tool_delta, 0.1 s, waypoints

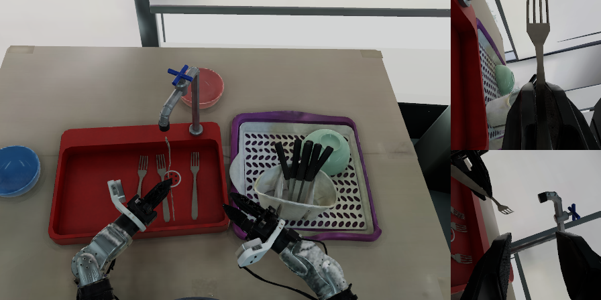R 50 696 310, -81 -13 58, 27 -95 17, 38. L -84 743 372, 63 -8 77, 9 -98 -18, 9. Camera 885, 5 85 53, 100 -6 0

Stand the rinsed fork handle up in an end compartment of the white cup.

R509464520502518477501 L500507502498499501491
